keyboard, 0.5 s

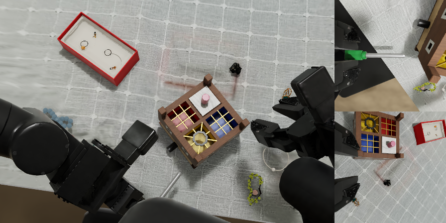R 203 704 183, -33 83 44, 80 0 60, 40. L -36 792 -2, 40 88 -25, 70 -47 -54, 20. Camera 867, 0 97 26, 100 0 0

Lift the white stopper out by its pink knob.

R> a93 f3 w20 i1 j1 L> x20
